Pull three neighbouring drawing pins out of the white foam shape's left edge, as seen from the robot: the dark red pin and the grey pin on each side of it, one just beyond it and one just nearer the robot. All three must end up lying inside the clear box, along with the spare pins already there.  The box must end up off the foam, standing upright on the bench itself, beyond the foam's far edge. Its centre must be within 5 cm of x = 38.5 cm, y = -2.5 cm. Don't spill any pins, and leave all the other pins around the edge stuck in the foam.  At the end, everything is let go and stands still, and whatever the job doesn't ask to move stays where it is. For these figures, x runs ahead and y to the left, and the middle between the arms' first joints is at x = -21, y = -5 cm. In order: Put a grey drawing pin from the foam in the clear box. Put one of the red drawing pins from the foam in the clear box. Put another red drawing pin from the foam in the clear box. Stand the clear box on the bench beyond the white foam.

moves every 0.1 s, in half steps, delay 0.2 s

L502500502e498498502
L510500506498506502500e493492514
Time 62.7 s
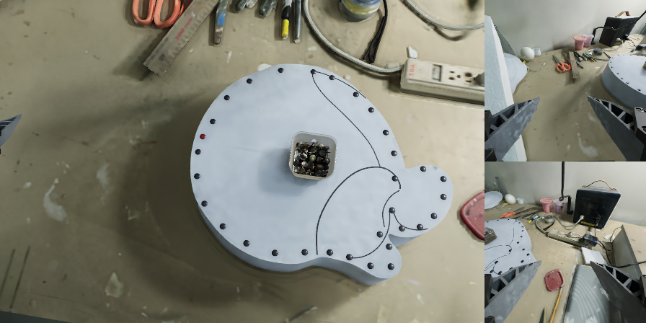C571 R611664295486558580598497519082e598629169 L413665327543559568585500447083e382640208

L519502510495512507500e486484530
L528504516494518512500e481476543
L539506520493522514500e478468558
L546508522490526519500e477460571
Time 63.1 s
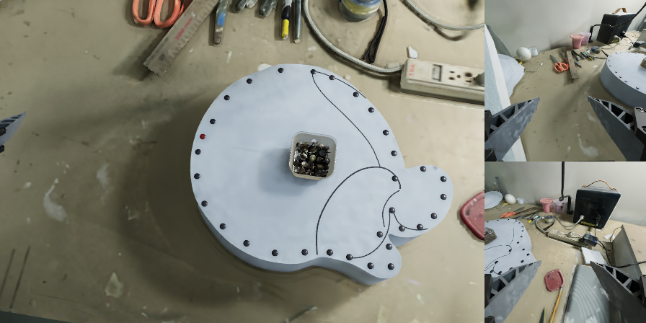C571 R611664295486558580598497519082e598629169 L416665329545562565581502442083e380638212

L554510523488530521500e480454584
L563510525489534523500e487448595
L569514524487536525500e495444604
L575516522485536526500e505442612
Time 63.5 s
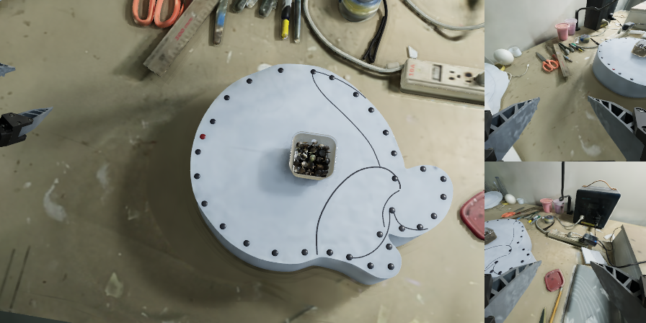C571 R611664295486558580598497519082e598629169 L426667333547572551568507427083e376630226

L580516519486538528500e518442615
L583518514486540530500e531444618
L589518511486540530500e543444617
L588516509489538531500e556444612
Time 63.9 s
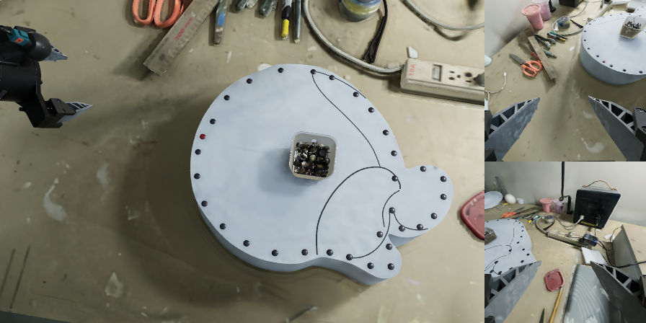C571 R611664295486558580598497519082e598629169 L441670337544584531544510411083e378619248

L591518502491538531500e567450608
L589522494491536531500e576456600
L586520491491534531500e584462590
L583520487492532528500e588468581
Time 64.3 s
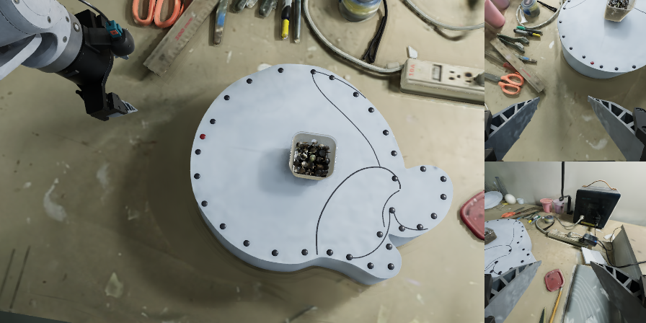C571 R611664295486558580598497519082e598629169 L459673338530594514517509402083e389609271

L578520484494530526500e587474569
L572520482493526524500e584480557
L564518482494524520500e580484546
L555516481498520517500e569488534
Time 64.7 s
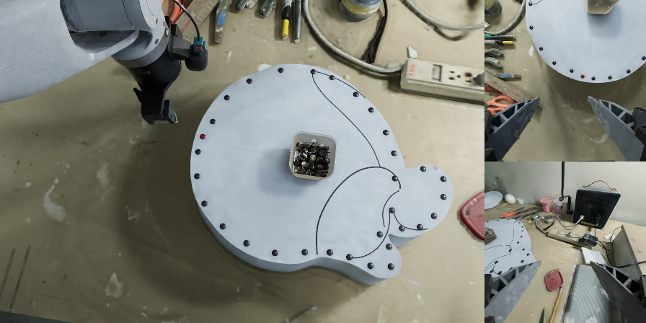C571 R611664295486558580598497519082e598629169 L475677335513599503493504400083e406602286

L544514484499516515500e557492526
L532510487498512511500e543496517
L517506492499506506500e525498511
L505504497e511500504
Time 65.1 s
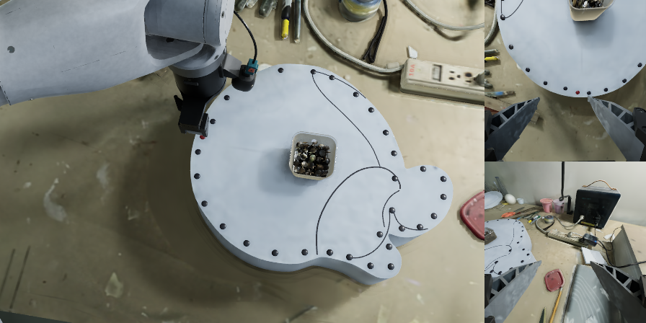C571 R611664295486558580598497519082e598629169 L485680332502600500480501402083e419600293

hold
hold
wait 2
L502504500500500500460
L502508500498500500460
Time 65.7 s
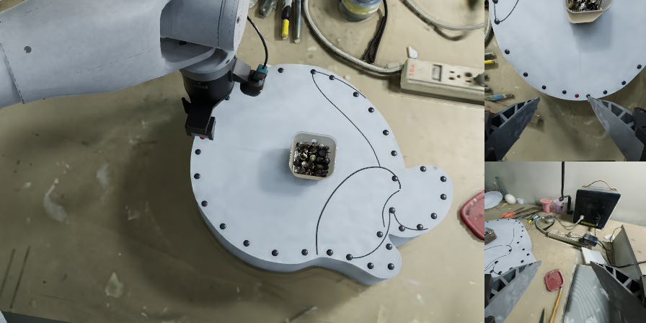C571 R611664295486558580598497519082e598629169 L486680331500600500478500402083e421600294

L502510498498500500460
L500510500500500500471e510482498
L500510500500500500483e509480496
L497506503502500502494
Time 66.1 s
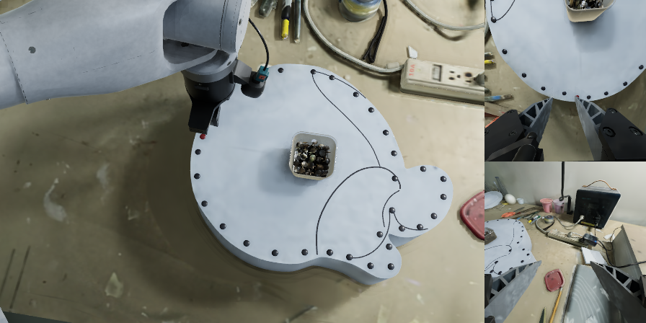C571 R611664295486558580598497519082e598629169 L487682331500600499479500402032e422600294

L500508500
L502508498
L502508498e508490500
L502510498e510486500
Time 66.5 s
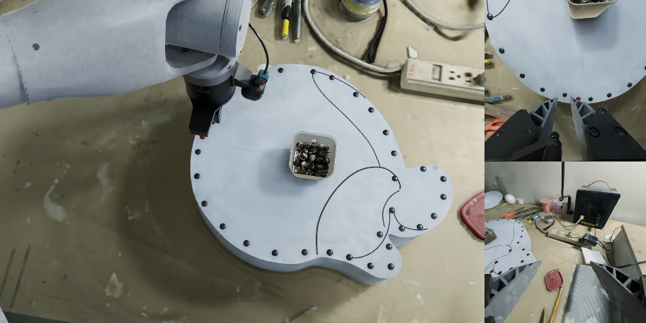C571 R611664295486558580598497519082e598629169 L487684331500600500479500402021e423598294

L498508502
L500506500
L502506500
L502510498
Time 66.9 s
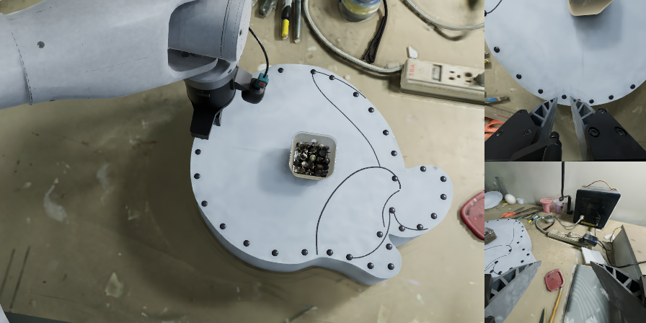C571 R611664295486558580598497519082e598629169 L487686331500600500479500402021e424597294

L502512498e510492500
L502510498e512488499
L498506502
L500506502
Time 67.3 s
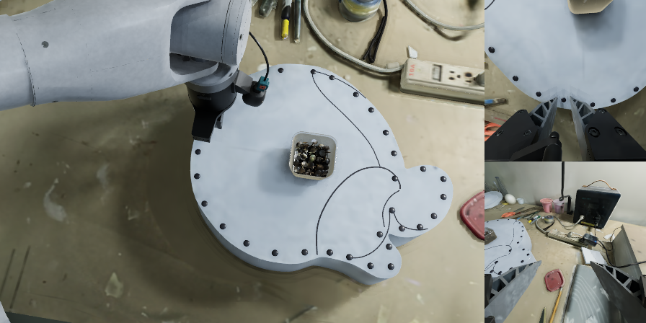C571 R611664295486558580598497519082e598629169 L487688330500600500479500402021e425597294

L500506500
L500508500
L500510500e510492500
L500510500e512490499
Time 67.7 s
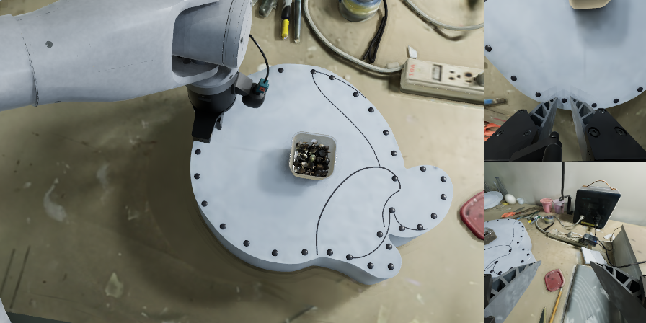C571 R611664295486558580598497519082e598629169 L487689331500600500479500402021e426596294

L500500500
hold
hold
hold
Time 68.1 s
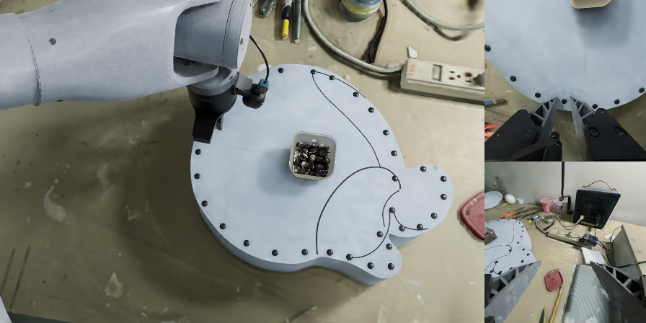C571 R611664295486558580598497519082e598629169 L487689331500600500479500402021e427595294

L500502500500500500480
L500502500500500500480
L500502500500500500491
L498502500500500500493
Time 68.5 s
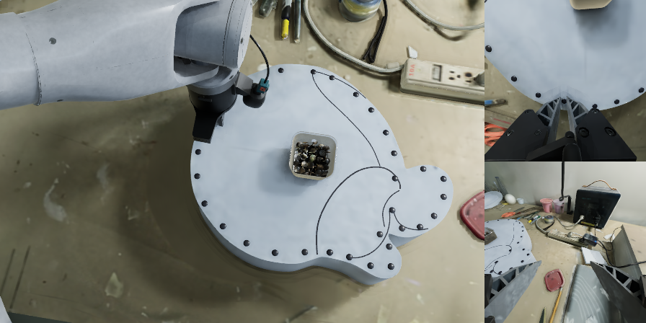C571 R611664295486558580598497519082e598629169 L487689331500600500479500402009e427595294

L498502500500500500493
L500502500500500500493
L500490500
L498478500
L500434500
L500396502
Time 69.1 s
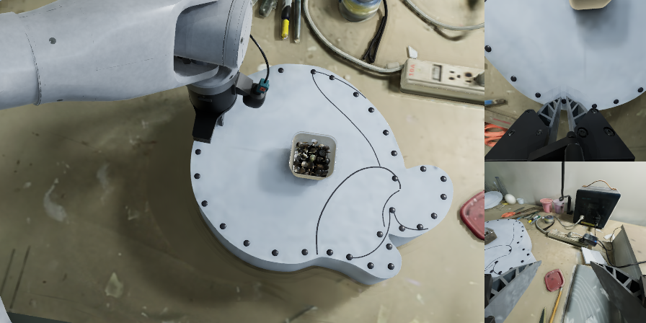C571 R611664295486558580598497519082e598629169 L487689331500600500479500402008e427594293

L504424507
L504472509
hold
hold
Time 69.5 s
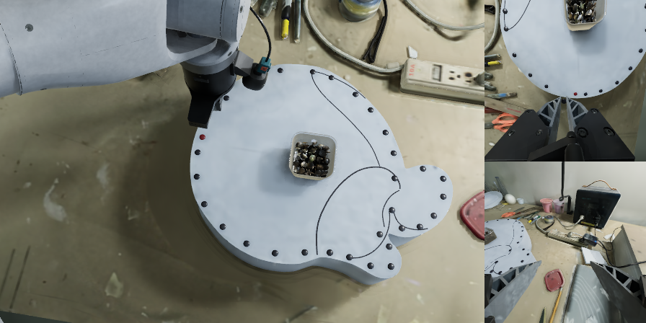C571 R611664295486558580598497519082e598629169 L487676331500600500479500402008e427587290

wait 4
L512496499e508496500
L541496493e534490505
L578498482e567480506
L604500471500502500493e595476503
L617504464e610476498
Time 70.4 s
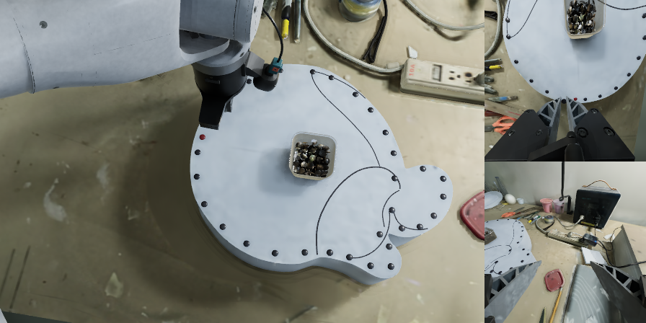C571 R611664295486558580598497519082e598629169 L493675329501600500479500402008e432586290

L616510458e615480491
L604514454e607486484
L581514459e586492483
L548510475e555498488
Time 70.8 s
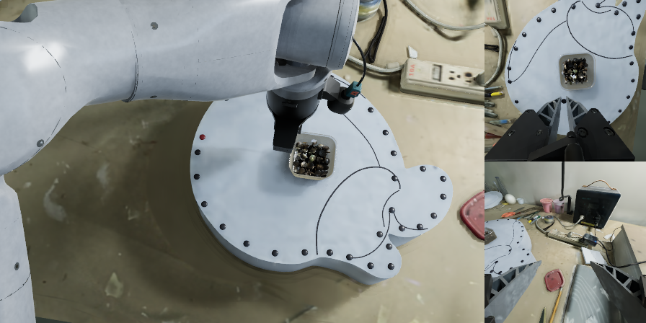C571 R611664295486558580598497519082e598629169 L517676321502600499479499402008e451582290

L517504492e523500495
hold
L498498502
hold
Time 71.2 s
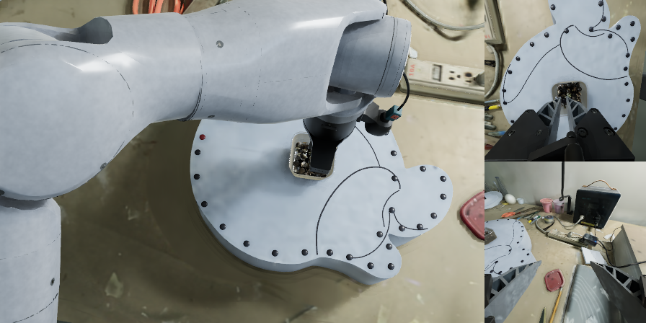C571 R611664295486558580598497519082e598629169 L525678316501600500478500402008e461581288

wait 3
L500510502
L500518500
L499516496498500502514e514500497
L499508496498500502513e513496493
L500500502500502502509
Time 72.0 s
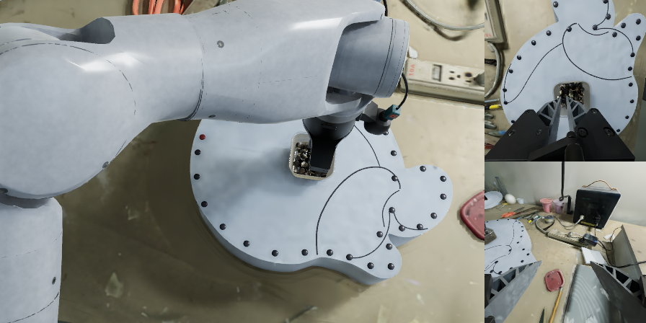C571 R611664295486558580598497519082e598629169 L525680317501600500479500402009e462582288

hold
hold
hold
L500478498
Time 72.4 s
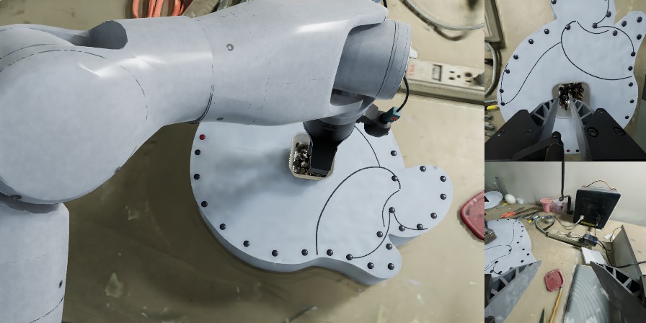C571 R611664295486558580598497519082e598629169 L525680317499600500478500402019e463581287

L500454498
L500464502
L501486504e504488489
Le505494493
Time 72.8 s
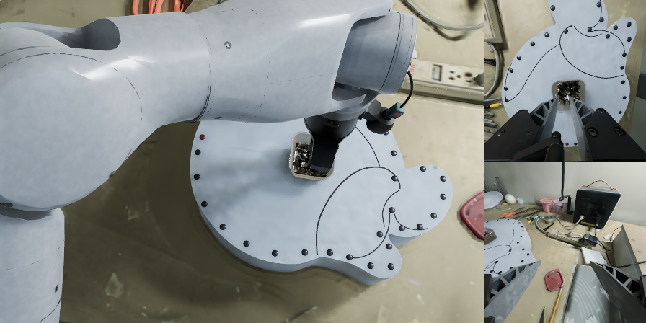C571 R611664295486558580598497519082e598629169 L525676316499600499478499402019e463579286

hold
hold
hold
L479504509502500500500e484496502
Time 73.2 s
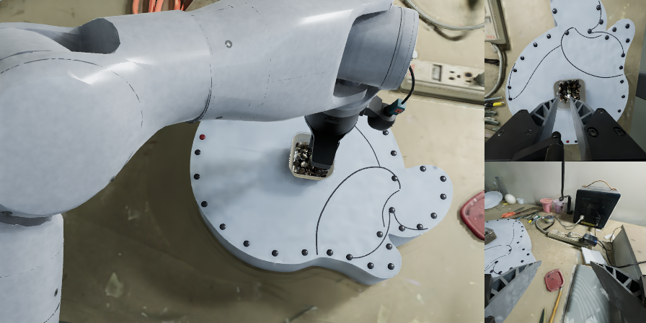C571 R611664295486558580598497519082e598629169 L525674317499600500478500402019e462577284

L420514528505498503500e448488504
L351526540505496505500e406482503
L315538523e376480497
L320546491496498501500e368488489
L359544464491500496500e388496484
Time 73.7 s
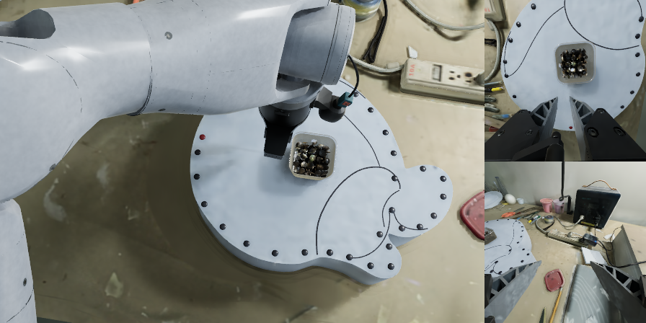C571 R611664295486558580598497519082e598629169 L506678322498600504478503402019e451575285

L417530461493500495500e425500486
L467512479e467500491
L492502494
hold
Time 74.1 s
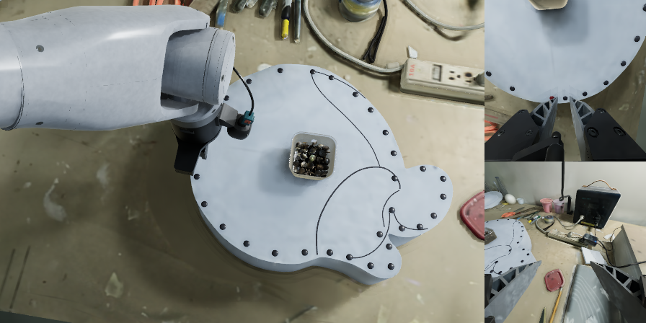C571 R611664295486558580598497519082e598629169 L482686318499600500478500402019e432574282

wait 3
L500504500
L502508502
L502510502
L502510502
L500512502
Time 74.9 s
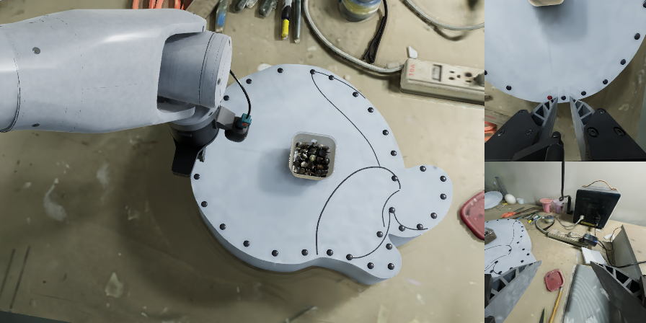C571 R611664295486558580598497519082e598629169 L481687318499600500478500402019e431575283

L500512500
L500510500
L500510500
L500510500
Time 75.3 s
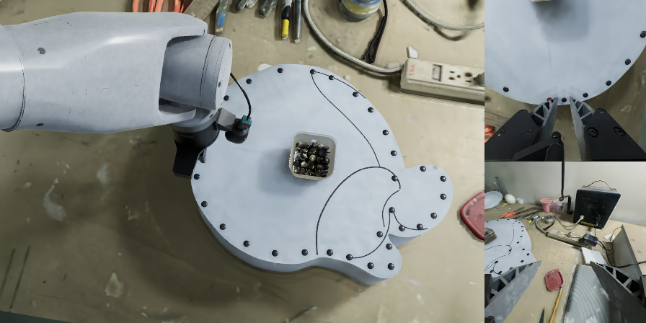C571 R611664295486558580598497519082e598629169 L481688318500600500478500402019e432576284

L500510500
L500500500
L500500500
hold
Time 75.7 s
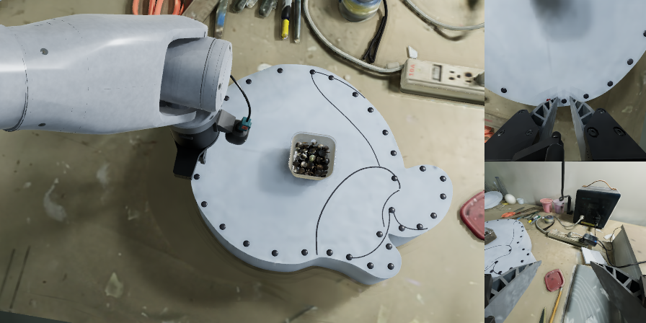C571 R611664295486558580598497519082e598629169 L481689318500600500478500402019e432576284

hold
L500502500500500500481
L500502500500500500481
L500502498500500500492
L500502500500500500493
L500502500500500500493
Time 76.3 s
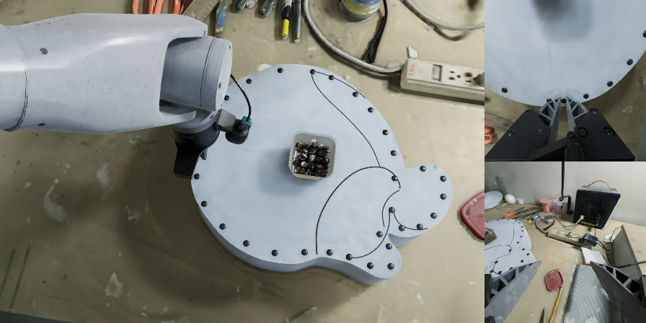C571 R611664295486558580598497519082e598629169 L481689318500600500478500402008e432576284

L500502498500500500493
L500490498
L500478500
L500436500
L500400502
L504426507
L502472510
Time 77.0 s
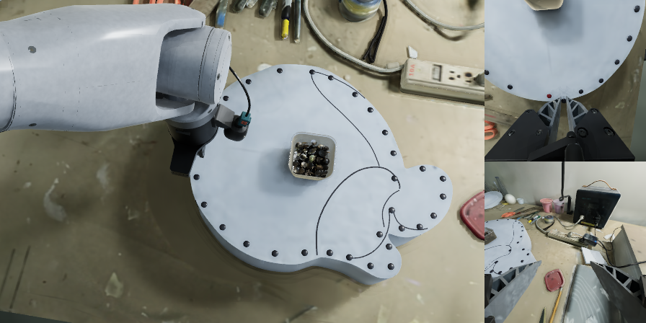C571 R611664295486558580598497519082e598629169 L481681317499600499478498402008e431573281

hold
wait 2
L516498507e515500505
L557496518503498503493e553504519
L613500518505498505493e599512531
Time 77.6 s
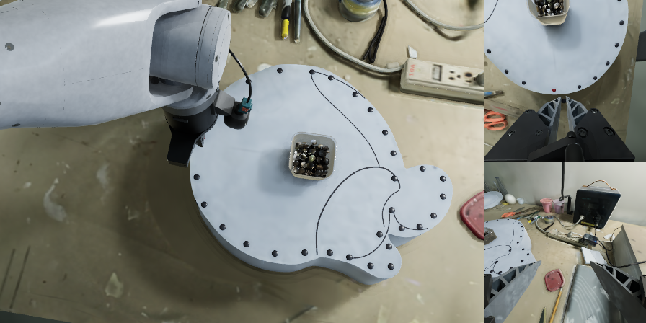C571 R611664295486558580598497519082e598629169 L482675318500600500478500402008e432570278

L662508501e628524533
L683518475500504498493e635536527
L670524454495504495493e619540518
L614520458495504497493e580532509
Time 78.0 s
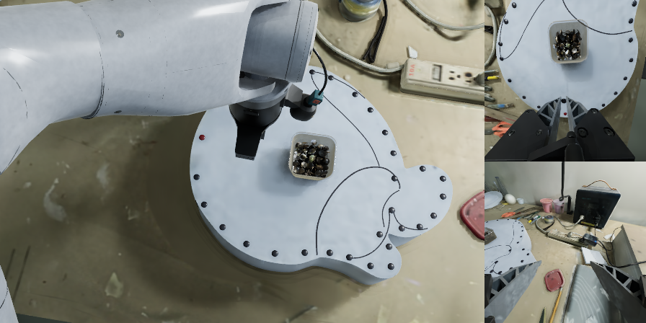C571 R611664295486558580598497519082e598629169 L506675320498600503480502402008e449572282

L549510479e535516502
L513502495
hold
hold
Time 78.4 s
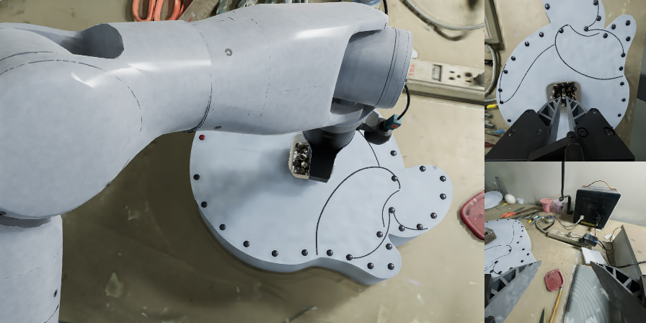C571 R611664295486558580598497519082e598629169 L525678314500600500478500402008e463577284

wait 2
L502510498
L500520498
L500516498498500500514
L499508496498500500513e509498494
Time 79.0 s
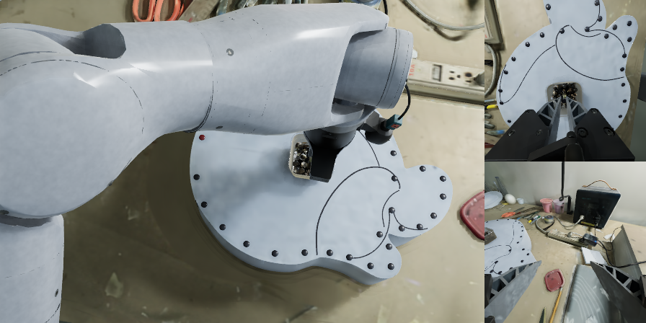C571 R611664295486558580598497519082e598629169 L525679314500600501478501402008e464577284

L500502500500500500509e508494492
L497498505
hold
hold
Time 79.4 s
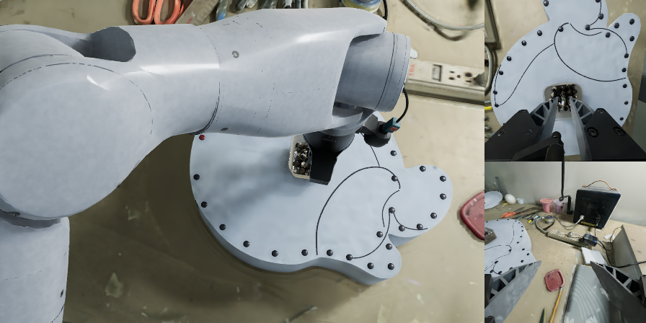C571 R611664295486558580598497519082e598629169 L525680313500600500479500402019e465578284

L500476500
L500454500
L501464504
L501486506
hold
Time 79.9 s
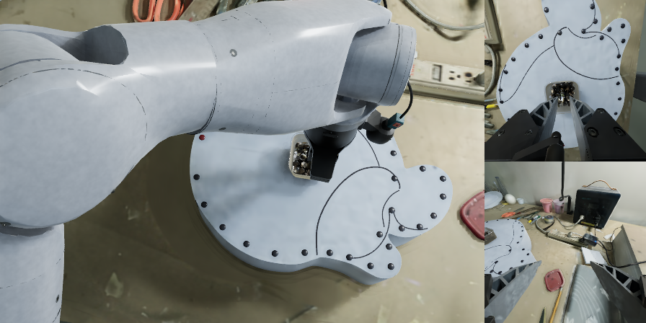C571 R611664295486558580598497519082e598629169 L525676313500600499478499402019e464576282

hold
L473504516e484496502
L409516549505498503500e444492508
L335534570507498503500e400490510
L301548553500498500500e374492506
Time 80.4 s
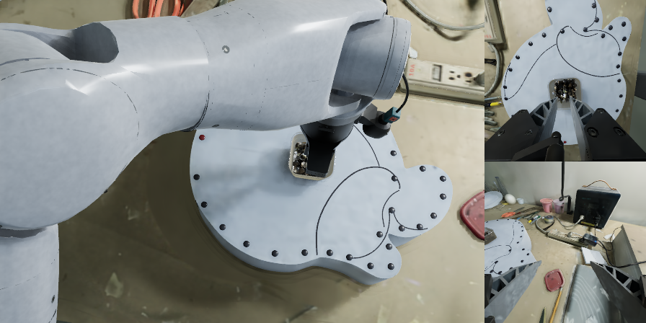C571 R611664295486558580598497519082e598629169 L521675316500600501478501403019e461575282

L315552515494496499500e381498500
L379540492493496497500e419502496
L450518489e465502498
L489502496
